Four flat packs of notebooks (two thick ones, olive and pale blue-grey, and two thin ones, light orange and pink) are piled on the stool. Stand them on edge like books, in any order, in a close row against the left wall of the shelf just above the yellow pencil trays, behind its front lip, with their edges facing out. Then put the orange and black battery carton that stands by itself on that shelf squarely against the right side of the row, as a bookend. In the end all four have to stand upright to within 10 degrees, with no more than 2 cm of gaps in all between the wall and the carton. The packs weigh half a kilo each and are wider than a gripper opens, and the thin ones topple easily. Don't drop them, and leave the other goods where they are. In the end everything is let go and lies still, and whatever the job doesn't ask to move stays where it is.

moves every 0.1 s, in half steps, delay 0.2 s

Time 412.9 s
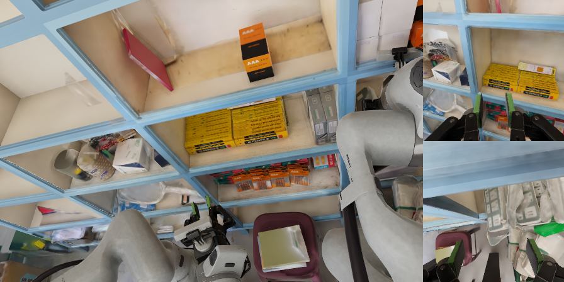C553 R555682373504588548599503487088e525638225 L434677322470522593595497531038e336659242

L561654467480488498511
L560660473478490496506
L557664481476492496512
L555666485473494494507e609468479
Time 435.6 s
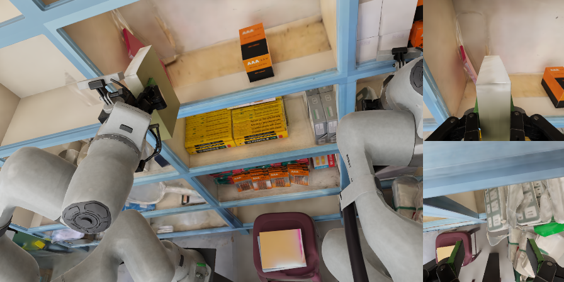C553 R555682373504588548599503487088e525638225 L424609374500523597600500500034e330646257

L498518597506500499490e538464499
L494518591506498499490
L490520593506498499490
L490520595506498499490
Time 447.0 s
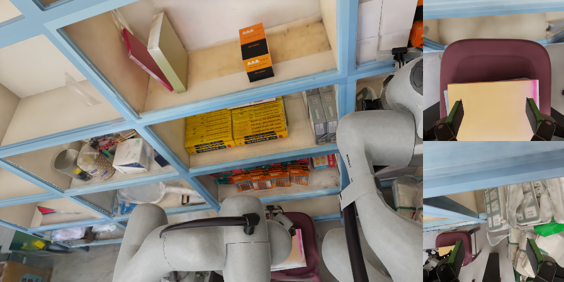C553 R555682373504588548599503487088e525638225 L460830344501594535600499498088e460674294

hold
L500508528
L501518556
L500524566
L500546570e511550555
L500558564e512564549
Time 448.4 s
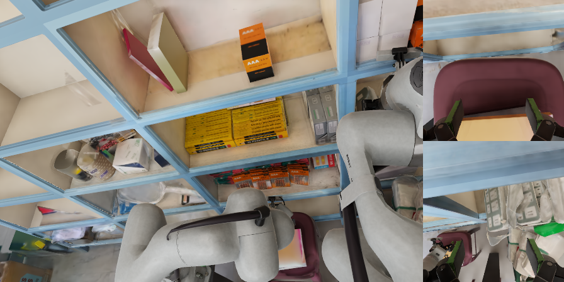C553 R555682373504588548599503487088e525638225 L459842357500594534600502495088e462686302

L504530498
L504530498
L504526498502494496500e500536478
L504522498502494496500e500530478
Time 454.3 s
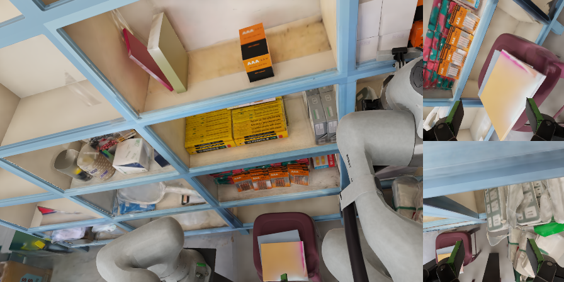C553 R555682373504588548599503487088e525638225 L468824295504541591538583460088e417688228

L495548494520508546500
L488546497515502539500
L484538497511498533500
L480532496509496529500
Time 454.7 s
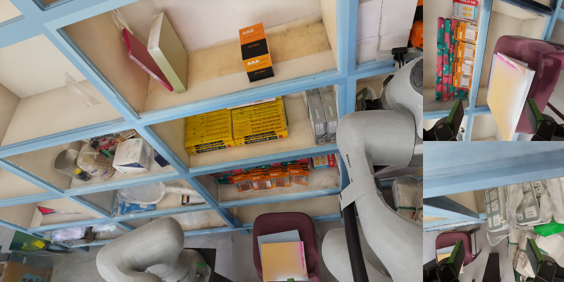C553 R555682373504588548599503487088e525638225 L471830294507531595518593468088e416699228

L476528496507492530500e499544506
L474528496504492528500e499540506
L474526498504492528500
L478524500506494526500
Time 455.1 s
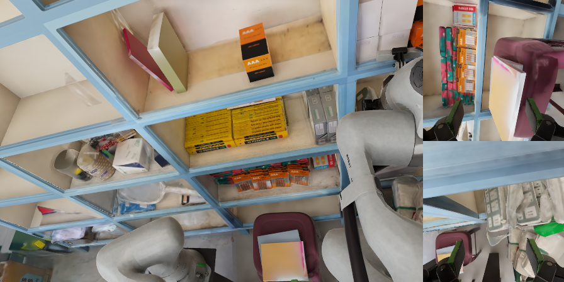C553 R555682373504588548599503487088e525638225 L472833294507528596511595471088e416706229

L478518500506492524500
L476514498504490520500
L474510498502488518500
L474506498499488516500
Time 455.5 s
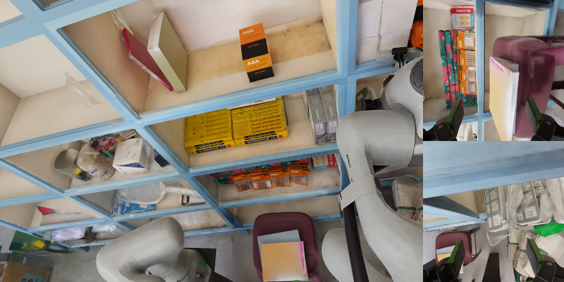C553 R555682373504588548599503487088e525638225 L473836294508526596506596474088e416710230

L472502498499488516500
L472502500499486516500
L476502500499488514500
L484504499499492510500e502504502
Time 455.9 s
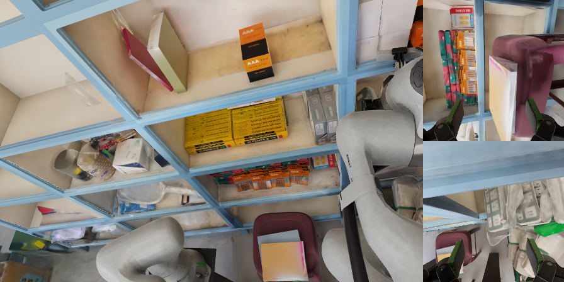C553 R555682373504588548599503487088e525638225 L472836294506525597504597474088e416711230

L490504501499496506500
L494504501
hold
hold
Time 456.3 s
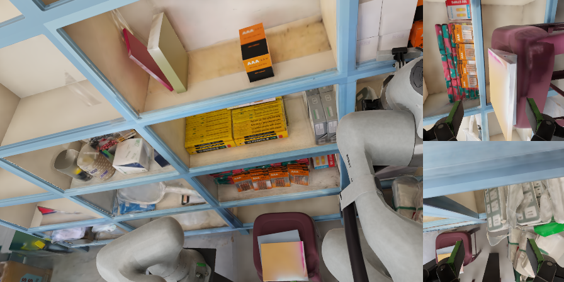C553 R555682373504588548599503487088e525638225 L470836294500526597500597474088e416712230

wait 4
L502504522
L502510544
L502514566500498500500
L503518582
L501520586
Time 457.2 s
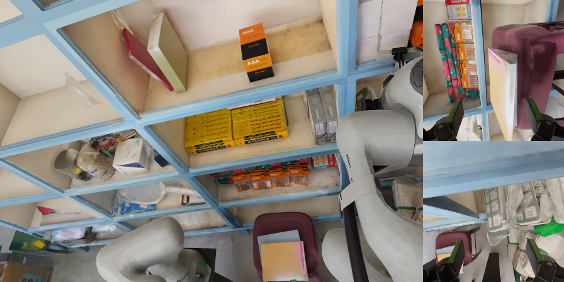C553 R555682373504588548599503487088e525638225 L470838297500525597500597475088e417713231

L501518584
L500514570
L499508554
L499500534
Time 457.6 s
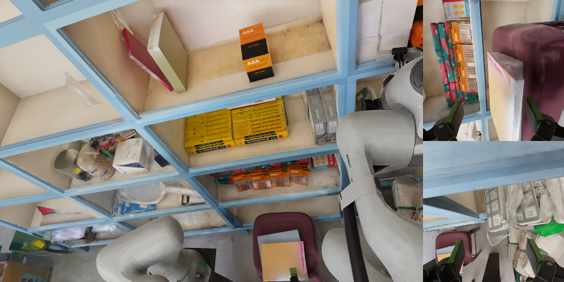C553 R555682373504588548599503487088e525638225 L470841309499524597500597476088e418717233

L498494518
L499488510496500500460
L499484506496500500460
L499482506496500500460
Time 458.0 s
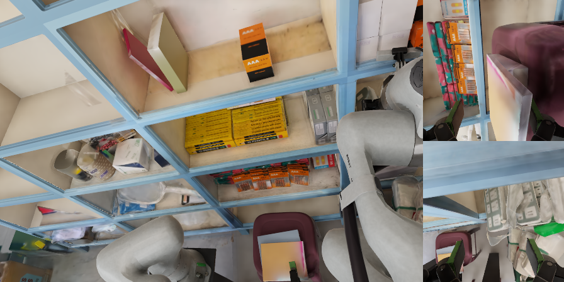C553 R555682373504588548599503487088e525638225 L470842313499524597500597476088e419718234

L497478506496500500460
L495472508498500500460
L493466509498500500460e511458493
L491460509498498500468e511454491
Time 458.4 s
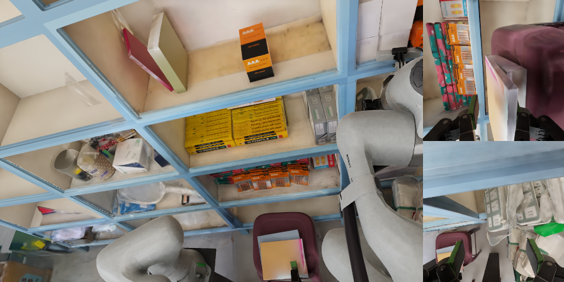C553 R555682373504588548599503487088e525638225 L471842313499525597501597475040e419718234

L491456509500498502485
L490468505496500500488
L490474503496500502489
L490442501496500500489
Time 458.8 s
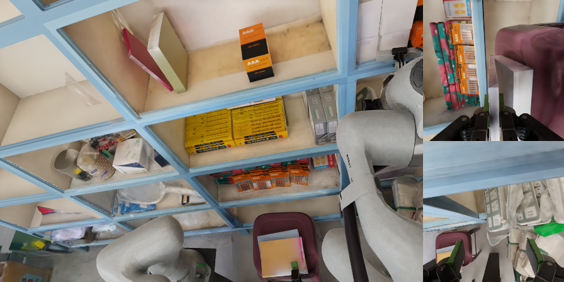C553 R555682373504588548599503487088e525638225 L471839313499524597501597476012e420716234

L488412499496500500489
L482370502497496492490
L476336504499494486490
L474356506501496488490
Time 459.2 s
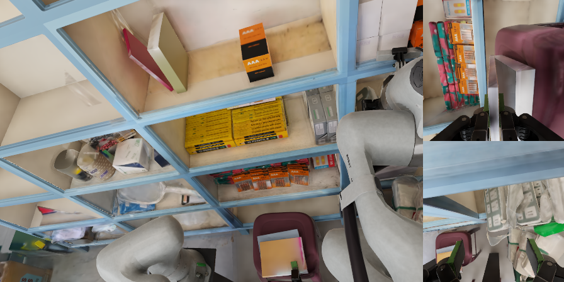C553 R555682373504588548599503487088e525638225 L471837313498526597502597474012e420713233

L461346509500494480490e448366460
L451340516502490472490e434366462
L454368520502492478490
L450356522502490474490
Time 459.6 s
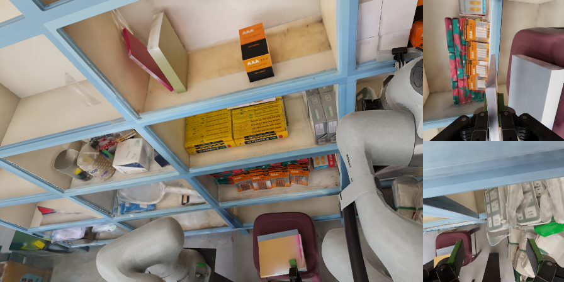C553 R555682373504588548599503487088e525638225 L471821312497526596510596474012e417700229

L446348523501488470490
L440332527501486466490
L446364525498488476490
L438362523498488476490
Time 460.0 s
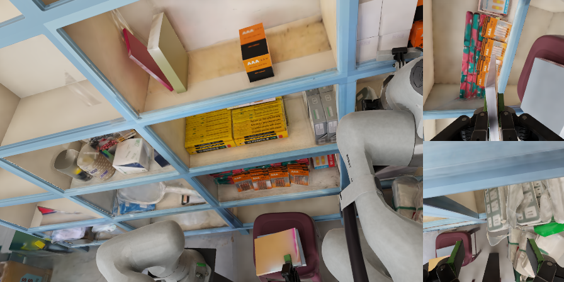C553 R555682373504588548599503487088e525638225 L469801314497524597527594477012e408687225

L434358526498486472490e418376505
L431342532499486468490e403372512
L438372529500490476490
L432368528500490476490
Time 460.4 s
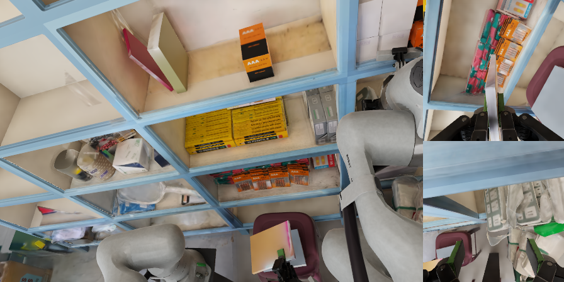C553 R555682373504588548599503487088e525638225 L466786315495525597539589479012e401675224

L426366530500488476490
L425348537502486472490
L431382534500488480490
L427382534500488482490
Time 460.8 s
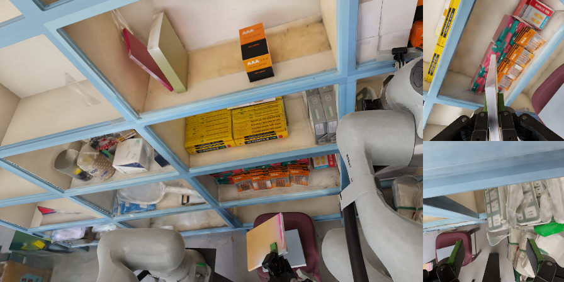C553 R555682373504588548599503487088e525638225 L463765316495526596555581481012e387662226

L425378539502490480490e400408555
L428358544504490476490e381414565
L426344549506490473490
L424344549506492473490
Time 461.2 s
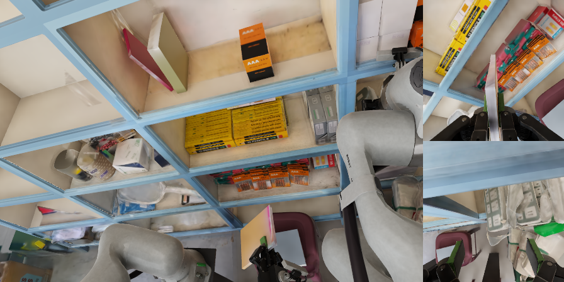C553 R555682373504588548599503487088e525638225 L458750317493528596565574483012e375653230

L424348551508494475490
L428350554508494477490
L433350558510494477490
L439344563514494477490
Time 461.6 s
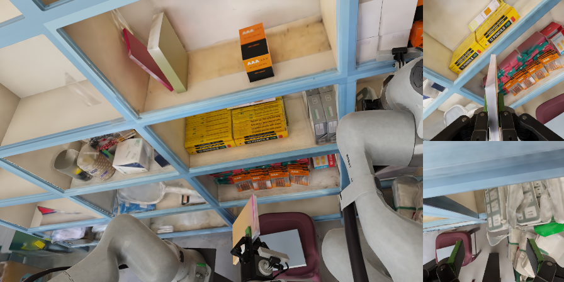C553 R555682373504588548599503487088e525638225 L450725319492532594578561486012e352645242

L457376560519498482490
L459368562521498482490
L457354564523498482490
L461376562521496488490
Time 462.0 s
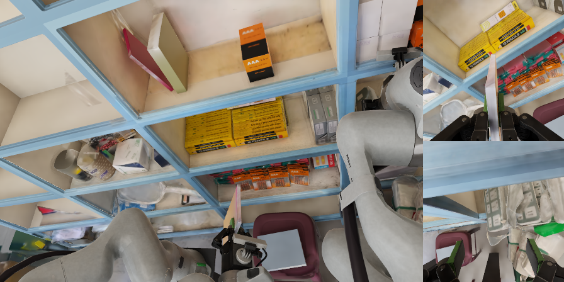C553 R555682373504588548599503487088e525638225 L444710321493536593585551487012e336646252

L455364562519496486490
L449356563519496484490
L443338565519496482490
L451374556519496486490
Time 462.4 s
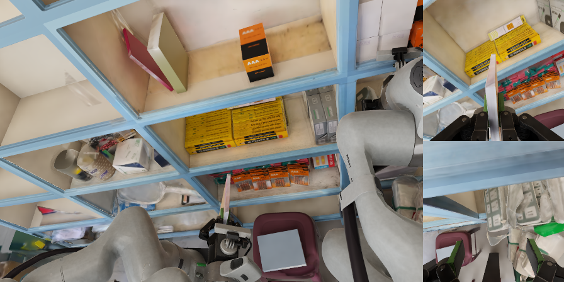C553 R555682373504588548599503487088e525638225 L441696324494535593589544489012e326653255

L447372555519496486490
L444364553519494486490
L439346560519494484490e469560509
L448376549515494489490e475534516
